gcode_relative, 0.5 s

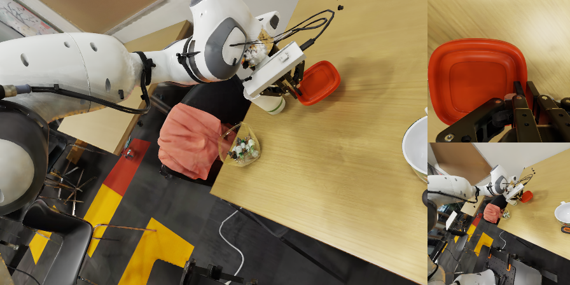R 677 -142 76, 1 -1 -100, -51 86 -1, 10. Camera 229 -514 604, 37 71 -60, 26 -70 -67

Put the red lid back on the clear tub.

G91 G1 X-29.3 Y49.4 Z60.5 A0.0 B-0.1 C-0.6 S0.0
